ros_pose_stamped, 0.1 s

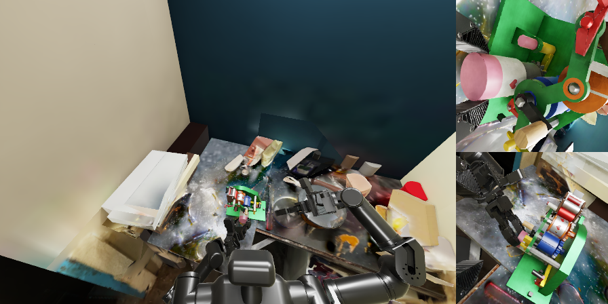R 356 -200 305, 18 64 -75, 38 -74 -55, 82. L 428 -28 57, 80 -38 -46, -16 -88 45, 61. Camera -75 76 1192, 70 -1 -71, -2 -100 0
right_pose: {position: {x: 0.3562, y: -0.2004, z: 0.3051}, orientation: {x: -0.921, y: -0.156, z: -0.150, w: 0.323}}
right_gripper: {position: 0.0816}
left_pose: {position: {x: 0.4279, y: -0.0283, z: 0.0573}, orientation: {x: 0.855, y: 0.039, z: 0.456, w: 0.244}}
left_gripper: {position: 0.0609}

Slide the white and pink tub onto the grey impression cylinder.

right_pose: {position: {x: 0.3564, y: -0.2003, z: 0.3053}, orientation: {x: -0.921, y: -0.156, z: -0.150, w: 0.323}}
right_gripper: {position: 0.0825}
left_pose: {position: {x: 0.4317, y: -0.0297, z: 0.0585}, orientation: {x: 0.854, y: 0.039, z: 0.457, w: 0.245}}
left_gripper: {position: 0.0197}
